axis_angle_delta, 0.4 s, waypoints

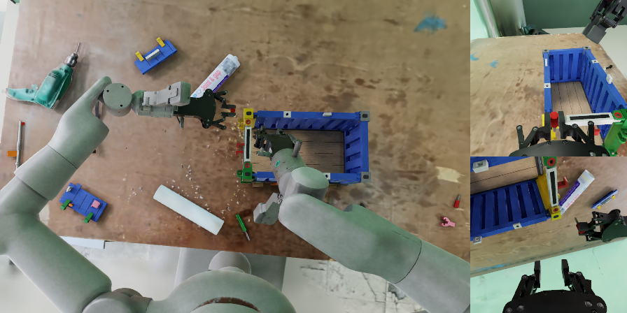R 418 -22 359, 52 19 -83, -4 98 20, 29. L 474 79 271, 13 -96 -26, -99 -14 -1, 11. Camera 265 32 1150, 12 2 -99, 16 -99 0

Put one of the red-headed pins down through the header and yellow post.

right position: 0.0 -0.1 0.3; rotation: 0.94 -0.27 -0.21 0.5; gripper: 3.0
left position: -0.5 -2.3 -1.2; rotation: -0.78 0.47 -0.41 0.8; gripper: 0.0
